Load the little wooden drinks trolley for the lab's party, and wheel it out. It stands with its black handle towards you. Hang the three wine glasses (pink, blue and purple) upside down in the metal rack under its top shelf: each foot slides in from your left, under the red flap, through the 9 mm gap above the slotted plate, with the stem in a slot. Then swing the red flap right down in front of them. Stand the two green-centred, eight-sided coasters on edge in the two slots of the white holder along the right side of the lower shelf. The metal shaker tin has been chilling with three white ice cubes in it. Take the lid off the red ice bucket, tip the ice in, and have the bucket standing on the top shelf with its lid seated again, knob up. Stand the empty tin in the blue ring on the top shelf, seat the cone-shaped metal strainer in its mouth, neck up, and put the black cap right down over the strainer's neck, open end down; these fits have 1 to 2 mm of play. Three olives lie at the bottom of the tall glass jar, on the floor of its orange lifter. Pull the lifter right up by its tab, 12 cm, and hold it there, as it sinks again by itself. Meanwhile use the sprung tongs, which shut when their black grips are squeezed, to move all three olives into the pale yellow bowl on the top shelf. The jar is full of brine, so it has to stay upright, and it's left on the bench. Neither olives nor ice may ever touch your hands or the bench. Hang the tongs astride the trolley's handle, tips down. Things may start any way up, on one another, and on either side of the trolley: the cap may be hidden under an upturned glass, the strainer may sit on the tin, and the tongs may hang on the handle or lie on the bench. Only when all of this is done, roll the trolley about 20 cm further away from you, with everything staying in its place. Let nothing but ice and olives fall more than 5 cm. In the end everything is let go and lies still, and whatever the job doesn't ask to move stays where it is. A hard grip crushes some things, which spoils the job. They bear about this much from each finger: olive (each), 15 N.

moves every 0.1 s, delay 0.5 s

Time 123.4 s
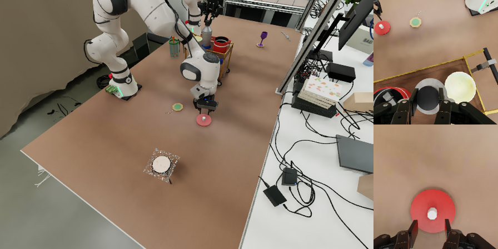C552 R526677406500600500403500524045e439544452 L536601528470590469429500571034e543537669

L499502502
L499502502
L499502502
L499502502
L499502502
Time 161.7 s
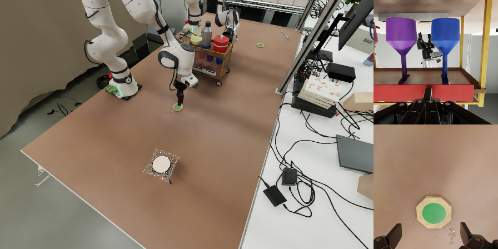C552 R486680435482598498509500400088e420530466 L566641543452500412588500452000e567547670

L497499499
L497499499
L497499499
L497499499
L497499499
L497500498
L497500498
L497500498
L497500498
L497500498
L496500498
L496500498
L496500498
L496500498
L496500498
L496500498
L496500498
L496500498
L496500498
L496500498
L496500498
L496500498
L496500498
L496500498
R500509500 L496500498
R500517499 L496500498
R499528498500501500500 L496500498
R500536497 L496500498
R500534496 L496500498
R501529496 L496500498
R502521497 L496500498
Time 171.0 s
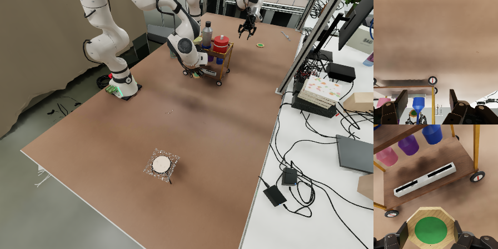C552 R524659488527576560571526435069e421531469 L627657594465569437587498450073e567541684

R541510515509498483490 L569529551525495491500
R531508505506500489490 L569531551526495490500
R524504500504501492490 L568533552526494490500
R519501497503501494490 L560533547525494490500
R515500496503501495490 L552532544523494491500
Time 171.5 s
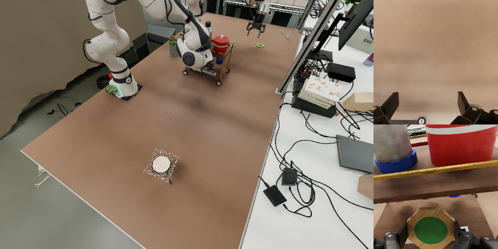C552 R540658509539550577587507451069e433537463 L654665613478589459587499451088e573546681

R514500496503502496490 L538527535518494493500
R512501496502502496490 L527522529514494494500
R510502496502501497490 L516514523509494497500
R507502497 L508507519506494499500
R505502498 L503502518504494500500
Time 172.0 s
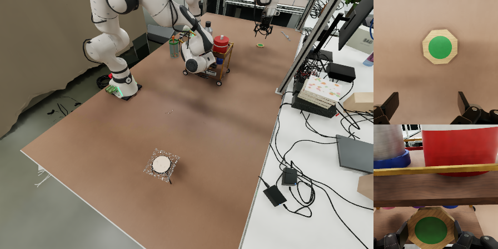C552 R545660512541546579588503453069e439542459 L678676628494599488587499451088e580555674

R502501500 L502500517503493501500
L500500517502493501500
R499499502 L499501517502494501500
R498498501 L498501515502495501500
R498499500 L496501511501497502500
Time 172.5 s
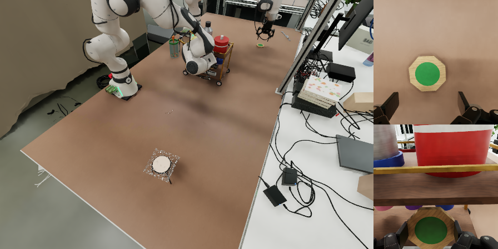C552 R548660510544543579587501451069e440543457 L684681631500600498587499451088e583561669

R498499499 L494501506
R498499499 L494500503
R498499499 L495499501
R498499499 L496498500
R498499499 L497498500
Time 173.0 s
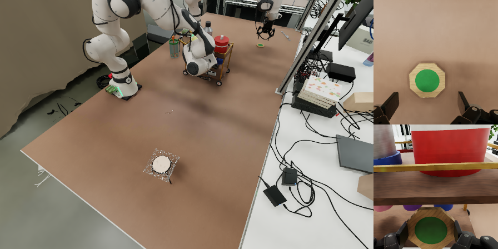C552 R549660511543542580588501452069e441544456 L686681634501600500589499455088e583562669

R498499499 L498497500
R498499499 L499497499
R498500499 L499497499
R498500499 L499497499
R497501500 L499498498
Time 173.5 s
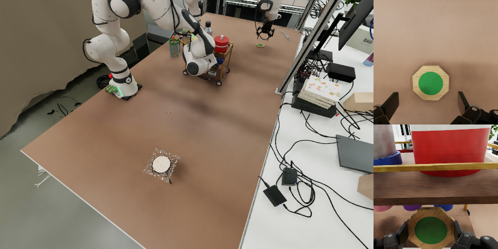C552 R549660511543542580588501452069e441544456 L685682635500600501590501456088e583562669

R497502500 L499499499
R497502500
R498501500
hold
hold
hold
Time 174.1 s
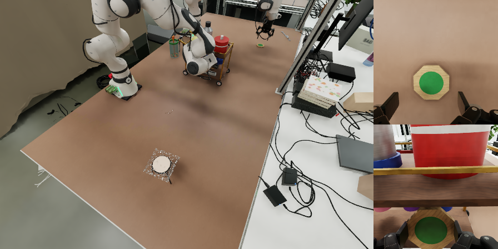C552 R549660510544542579588500452069e441544457 L685681635499600500590501456088e583561670

hold
hold
hold
hold
hold
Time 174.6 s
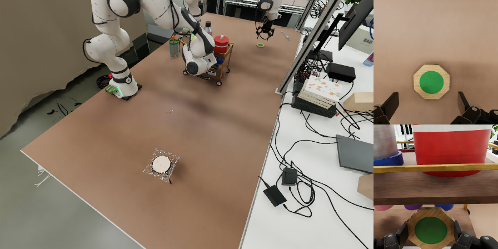C552 R548660510543543579588501452069e440544457 L684681635499600500590501456088e583561670

R501504500
R500508501
R500512501
R500515502500501500490
R502517502
R503518503
R505515502
R506512501
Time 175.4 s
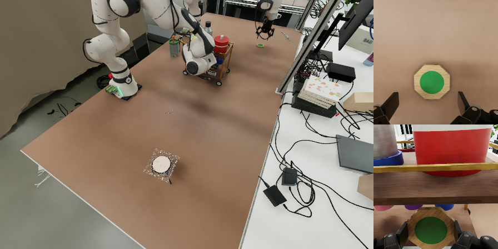C552 R548660511543543579588501452069e441544457 L684681635499600500589501455088e583561670

R507512501500501497490
R508513500500501497490
R508514500500501497490
R508515500500501497490
R509515501500501497490
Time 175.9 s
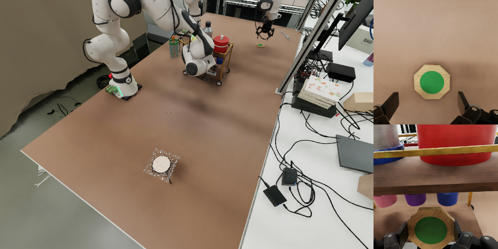C552 R546663511542544579588503452069e441544457 L684681635499600500589501455088e583561670

R509514501500501497490
R510512501500501497490
R511510501500501497490
R511508500500502496490
R511508500500502496490
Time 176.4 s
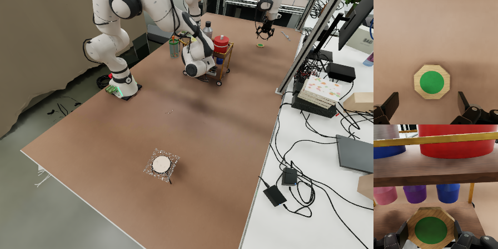C552 R545665511542544579588503452069e442545456 L684681635499600500589501455088e583561670

R512508502500501497490
R511508505
R510507506
R509505506
R507505504
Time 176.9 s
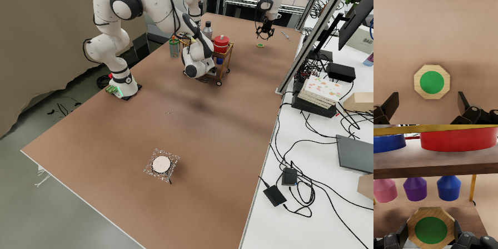C552 R546666511543544579587502451069e443546456 L684681635499600500589501455088e583561670

R505506502
R504506500502501498490
R503507499504501497490
R502507498506501495490
R502505496509500494490
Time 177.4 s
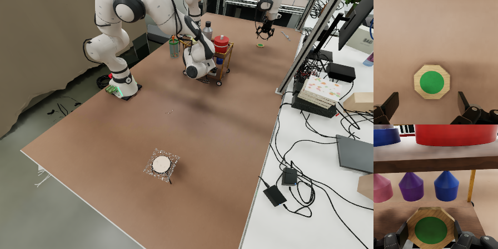C552 R548668512543543579587502451069e445548455 L684681635499600500589501455088e583561670

R502502495512500493490
R502500495513500493490
R502501494513501492490
R502501494513501492490
R502501494513501493490
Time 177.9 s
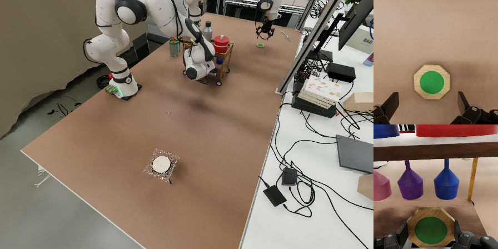C552 R548670513545541580587501451069e446550454 L684681635499600500589501455088e583561670

R502500494512501493490
R502499495509500494490
R502499496506500496490
R502499497504500497490
R502499497502500498490
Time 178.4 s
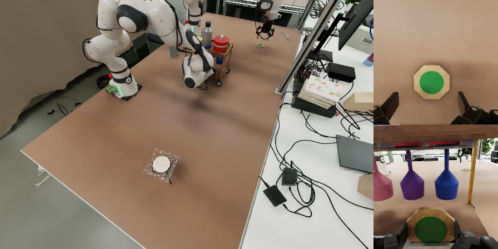C552 R547671512547527584587501451069e449555448 L685681635499600500589501455088e583561670

R502499498
R501499498
R500499498
hold
hold
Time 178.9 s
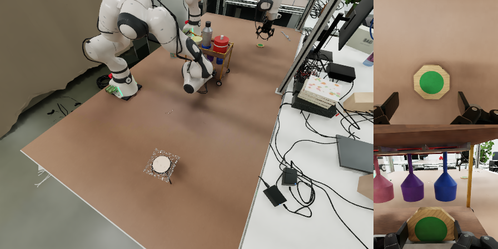C552 R547671511548520585587501451069e450559444 L685681635499600500589501455088e583561670

hold
hold
hold
R499499500500500500518
R500499500500500500518
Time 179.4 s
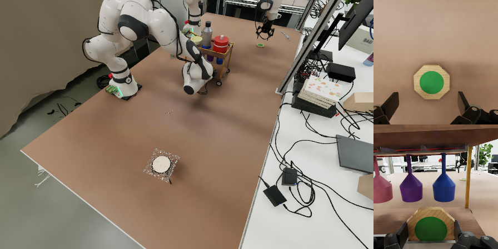C552 R548671510549518586587501450069e450560443 L685681635499600500589501455088e583561670

R500499500500500500518
R499499501500500500511
R499499502
R499499504
R499499504
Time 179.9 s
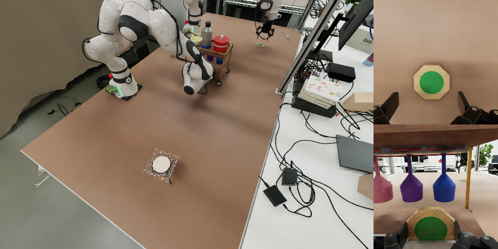C552 R548671510548518586587500451073e450560443 L685681635499600500589501455088e583561670

R499499503
R499500502
hold
hold
hold
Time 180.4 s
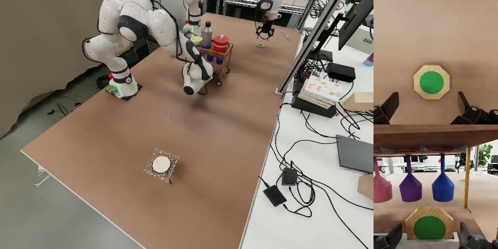C552 R548671510549518586587500451087e450560443 L685681635499600500589501455088e583561670

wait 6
L500508500
L501517500
L501528500
L503537500
L504536499
L504531497
L505523496
L505516495
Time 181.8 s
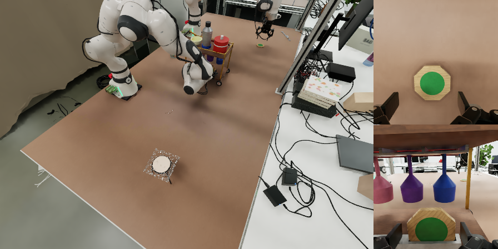C552 R547671510548517586587501451087e450560443 L684683636499600500590501456088e583562669

L506510495
L506507495
L506506495
L506506495
L506506495
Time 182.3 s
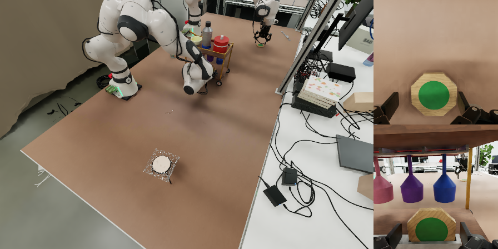C552 R547671511548517586587501451087e450560443 L684693637499600501590501456088e585566668

L506506495
L506505496
L505504497
L503502498
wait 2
L499499500
